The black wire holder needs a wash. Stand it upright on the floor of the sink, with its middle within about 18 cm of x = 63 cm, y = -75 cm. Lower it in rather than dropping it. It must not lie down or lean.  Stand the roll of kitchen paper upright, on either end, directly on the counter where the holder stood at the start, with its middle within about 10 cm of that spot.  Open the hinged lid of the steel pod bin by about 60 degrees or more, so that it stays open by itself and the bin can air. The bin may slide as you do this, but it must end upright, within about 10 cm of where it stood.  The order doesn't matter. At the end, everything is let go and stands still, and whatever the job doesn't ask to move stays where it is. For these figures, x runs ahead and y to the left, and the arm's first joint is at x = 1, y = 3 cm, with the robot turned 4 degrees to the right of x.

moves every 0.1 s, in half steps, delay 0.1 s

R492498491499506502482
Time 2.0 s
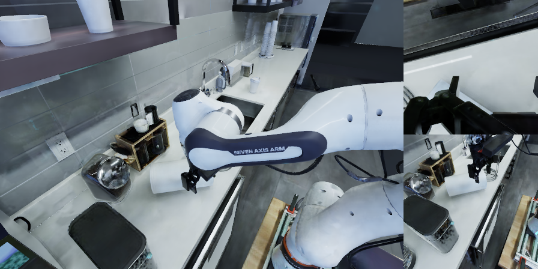C538 R503639353513599499428509431087e602552303

R486498485501510503482
R468496464501524504485
R451492446501534509495
R436488432503542511500
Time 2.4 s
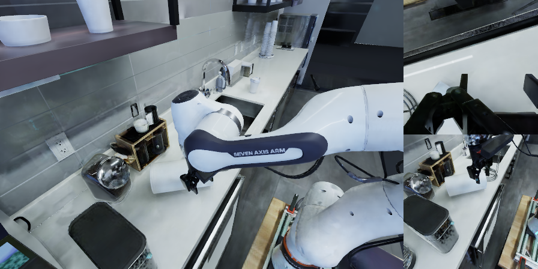C538 R501639351512599499424509436069e601552303

R427486427502546513500
R425484427502550513500
R423484428500552513500
R423484428500552513500
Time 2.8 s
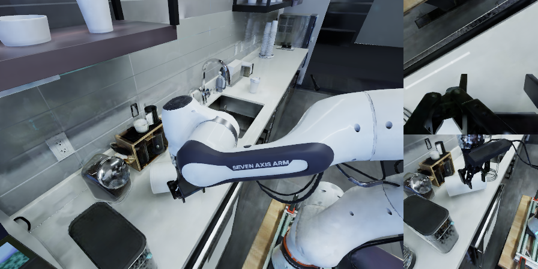C538 R492638340506600500411505455069e600552301

R423484428500552513500
R422484430500552513500
R422484430500552513500
R424484431500552513500
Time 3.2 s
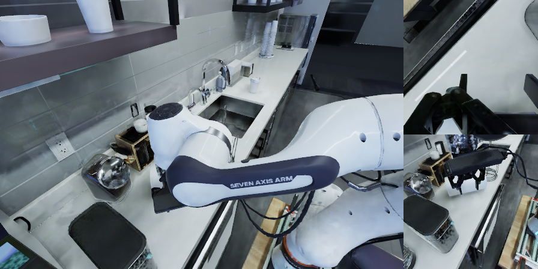C538 R482636329500600501402500479069e598552300

R423486432498552512500
R423486432498552512500
R421484432498554512500
R420484431498554512500
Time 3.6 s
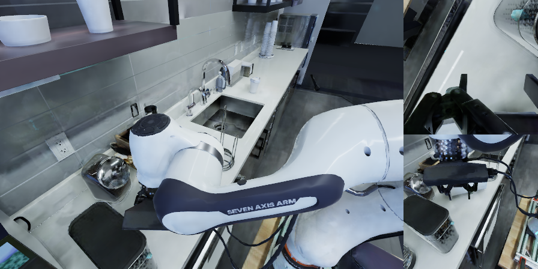C538 R472635318494600504400493505069e595552299

R420484431498552512500
R423484434498550512500
R428484443499546510500
R440486459499538508500
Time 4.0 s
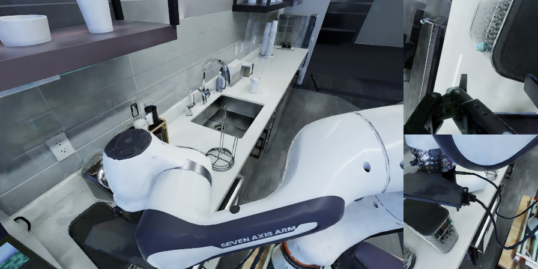C538 R463634306488599506405487530069e590552298

R447486468500532506500
R453488476501528504500
R456488479501524504500
R460488480501520504500
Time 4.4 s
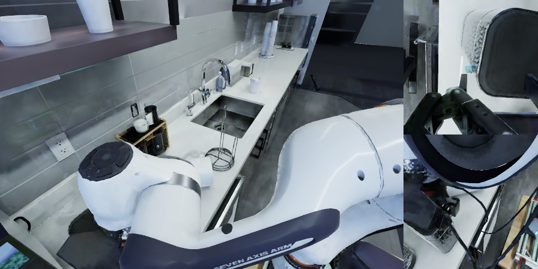C538 R457633300486599508412484544069e585552299

R465490484501516504500
R472490491501512504500
R473490491501512504500
R473490491501512504500
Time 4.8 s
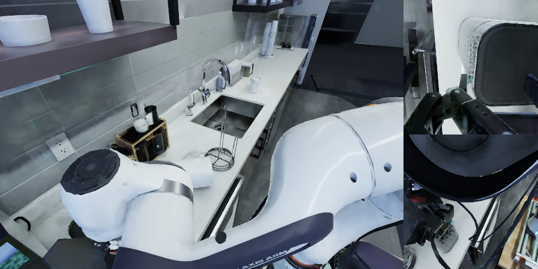C538 R454632297486598510416483551069e582552300

R473490491501512504500
R475490492499510502500
R480490498499506502500
R483490501
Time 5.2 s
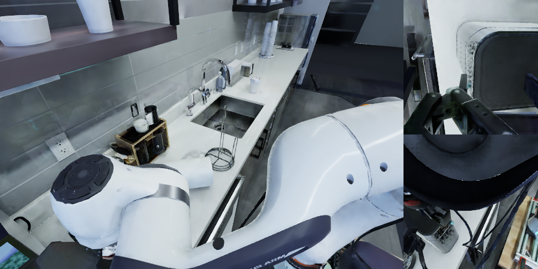C538 R452632296485598511418481554069e581552301

R486492504
R489492503
R489492503
R491494501
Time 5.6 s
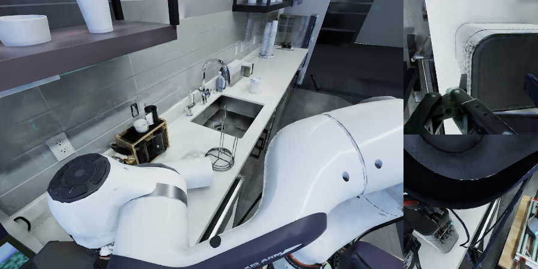C538 R451632296485598511419481555069e580552301

R495496503
hold
hold
hold
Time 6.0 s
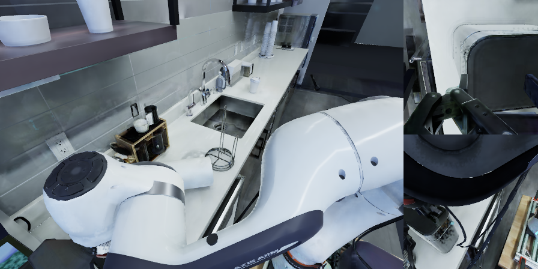C538 R449631296484598511419481556069e579552302

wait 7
R504504501
R505510504499500497500
R505512504
R506518506497500495500
R506522508496500494500
R504522508496498494500
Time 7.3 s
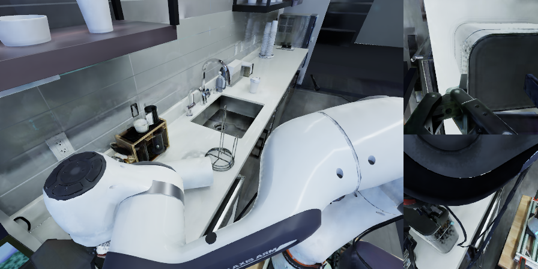C538 R450632296486598510419482556069e578551302

R504524506496498494500
R504524506497498495500
R504522506
R505524504
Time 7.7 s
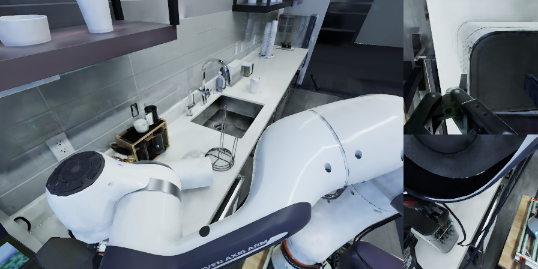C538 R451634297488599509419485556069e577551304

R503524503
R501522503
R499524502
R499526502
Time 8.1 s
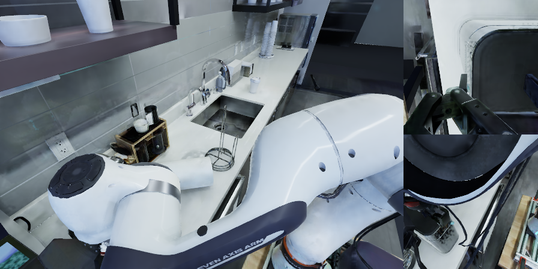C538 R451636297490599508418487556069e576551305

R497522501
R496524501
R493526502
R491524501
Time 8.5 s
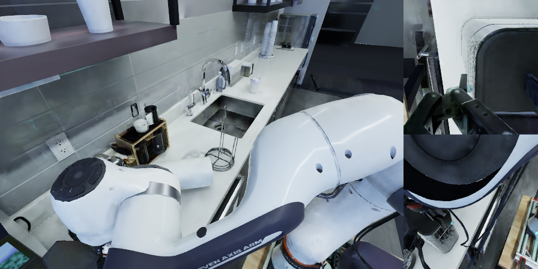C538 R452638297491599508418488556069e576551305

R491526501
R491528501
R492524499
R494530500
